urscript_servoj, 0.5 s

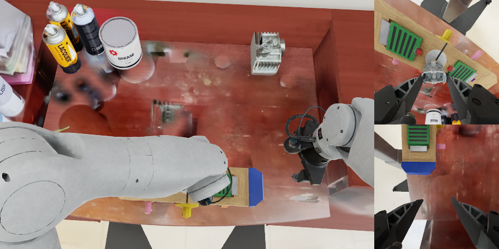R joints -112 65 84 -112 70 -4 45, 352 -263 142, 0 17 -99, 100 0 0, 70. L joints 127 90 -137 -117 -50 19 -44, 316 3 127, 22 11 -97, -51 86 -1, 50. Camera 103 -12 972, 38 2 -93, 6 -100 0
servoj([-1.9614, 1.1421, 1.4723, -1.9480, 1.2300, -0.0655, 0.7910]) # right
rq_move(38) # right
servoj([2.2103, 1.5700, -2.3902, -2.0497, -0.8657, 0.3270, -0.7637]) # left
rq_move(101) # left

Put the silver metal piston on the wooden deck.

rq_move(37) # right
servoj([2.1992, 1.6065, -2.4341, -2.0836, -0.9066, 0.3798, -0.7605]) # left
rq_move(233) # left
